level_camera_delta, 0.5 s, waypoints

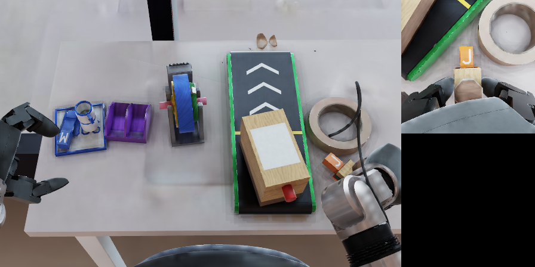R 250 665 307, -26 92 28, 74 0 67, 33, tips -12 56 127, -13 97 125, -47 34 57. L -192 528 277, 73 61 32, -25 -20 95, 58, tips 30 42 121, 32 110 127, 51 33 44. Camera 694, 0 86 51, 100 0 0

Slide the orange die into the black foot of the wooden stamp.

R507508490497502495467t500500500i500500500 L500500500500500500506t500501500i500500500
